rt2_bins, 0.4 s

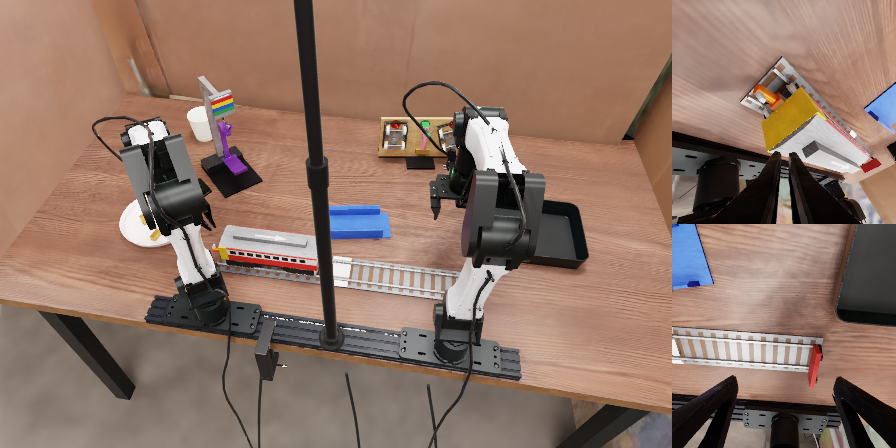R 243 -231 164, 0 1 -100, 9 -100 -1, 70. L 164 297 122, -1 -43 -90, 72 -63 29, 5. Camera -472 -96 919, 65 11 -75, 17 -99 0

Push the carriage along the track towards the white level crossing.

0 128 128 128 128 128 128 55 128 128 128 128 128 128 244
